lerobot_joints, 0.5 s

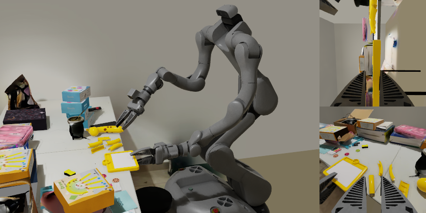R joints -51 -6 -14 -122 -5 -65 17, 602 -50 116, 72 35 -60, 43 -90 0, 42. L joints 47 15 51 -60 45 31 47, 591 142 12, 100 1 0, 0 0 -100, 38. Base. Camera 1014 1696 881, -32 -88 -34, -94 34 0
{"right_j1.pos": -50.9, "right_j2.pos": -6.2, "right_j3.pos": -14.4, "right_j4.pos": -121.8, "right_j5.pos": -4.6, "right_j6.pos": -65.3, "right_j7.pos": 16.5, "right_grip.pos": 35, "left_j1.pos": 46.7, "left_j2.pos": 15.2, "left_j3.pos": 50.9, "left_j4.pos": -60.4, "left_j5.pos": 45.0, "left_j6.pos": 31.4, "left_j7.pos": 46.9, "left_grip.pos": 32, "forward.pos": 0.0, "left.pos": 0.0, "turn_left.pos": 0.0}

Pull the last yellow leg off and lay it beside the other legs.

{"right_j1.pos": -51.3, "right_j2.pos": -6.7, "right_j3.pos": -14.2, "right_j4.pos": -124.6, "right_j5.pos": -4.6, "right_j6.pos": -67.7, "right_j7.pos": 16.9, "right_grip.pos": 36, "left_j1.pos": 56.7, "left_j2.pos": 17.8, "left_j3.pos": 48.0, "left_j4.pos": -70.4, "left_j5.pos": 50.1, "left_j6.pos": 34.3, "left_j7.pos": 46.8, "left_grip.pos": 33, "forward.pos": 0.0, "left.pos": 0.0, "turn_left.pos": 0.0}
